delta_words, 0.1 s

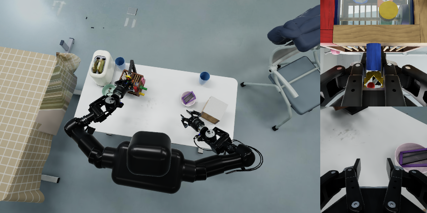R 156 1298 326, -51 55 66, 79 0 61, 48. L -220 1228 547, 32 47 82, -93 1 36, 23. Camera 1444, -1 96 28, 100 1 0

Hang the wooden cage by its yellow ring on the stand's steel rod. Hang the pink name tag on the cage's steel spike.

R tipaway 0 open 1 L right 1 down 3 away 4 tipaway 0 close 13
